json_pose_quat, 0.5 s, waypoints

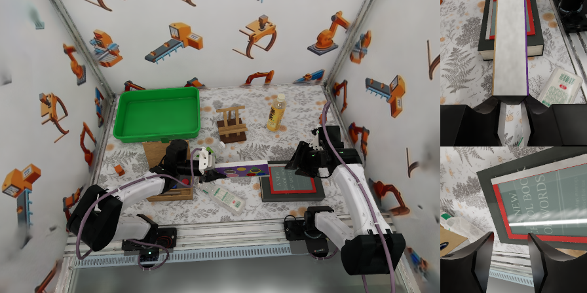R 192 -245 142, 46 29 -84, -28 -85 -44, 42. L 189 14 142, -4 -98 -20, -99 6 -11, 17. Camera -193 27 950, 52 -1 -85, -5 -100 -2
{"right": {"position": [0.192, -0.245, 0.142], "rotation": [0.195, -0.940, 0.190, -0.204], "gripper": 0.042}, "left": {"position": [0.189, 0.014, 0.142], "rotation": [0.429, 0.507, -0.588, 0.462], "gripper": 0.017}}

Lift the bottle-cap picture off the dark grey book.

{"right": {"position": [0.197, -0.206, 0.158], "rotation": [0.244, -0.881, -0.161, -0.373]}, "left": {"position": [0.203, 0.068, 0.182], "rotation": [0.171, 0.288, -0.704, 0.626], "gripper": 0.000}}
